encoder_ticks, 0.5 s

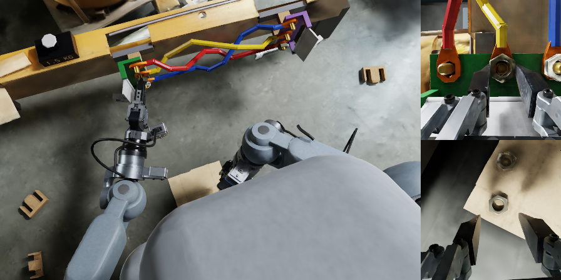R joints -72 62 -11 100 -51 -4 -71, 138 -46 56, -19 33 -93, 86 50 0, 42. L joints 75 -55 9 -94 65 12 -28, 451 77 282, 90 -44 0, 0 0 -100, 25. Camera 101 23 1206, 16 -6 -98, -35 -94 0
1225,2749,1927,3189,1463,2002,1244,42,2896,1422,2147,983,2782,2188,1732,25

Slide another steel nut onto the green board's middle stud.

1225,2749,1927,3189,1463,2002,1244,42,2878,1416,2145,994,2779,2180,1740,0
